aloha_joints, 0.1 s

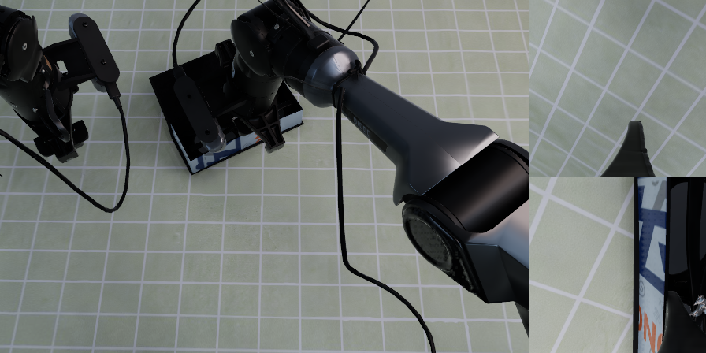R joints 40 133 -119 3 61 -82, 411 56 41, 18 19 -96, 84 48 26, 27. L joints -9 95 -69 9 53 47, 365 263 99, 25 7 -97, -84 -48 -25, 61. Camera -23 -7 707, 46 4 -89, 4 -100 -2
[-0.159, 1.661, -1.200, 0.153, 0.927, 0.827, 0.61, 0.698, 2.324, -2.072, 0.052, 1.065, -1.425, 0.27]

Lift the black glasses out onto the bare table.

[-0.152, 1.657, -1.207, 0.136, 0.935, 0.816, 0.60, 0.701, 2.332, -2.060, 0.052, 1.034, -1.421, 0.27]
